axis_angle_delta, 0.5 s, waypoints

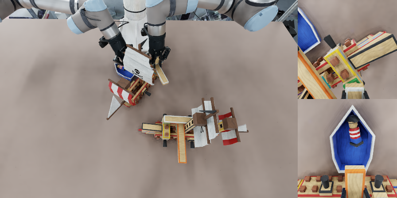R 319 -38 103, 30 40 -86, -80 60 0, 31. L 350 103 132, 25 8 -96, -33 94 0, 31. Camera 803 7 704, -42 7 -91, 6 100 5

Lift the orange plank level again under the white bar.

right position: 0.5 0.4 1.9; rotation: -0.79 0.61 -0.04 10.2; gripper: 0.0
left position: 0.0 0.0 0.0; rotation: -0.06 0.38 -0.92 0.4; gripper: 0.0
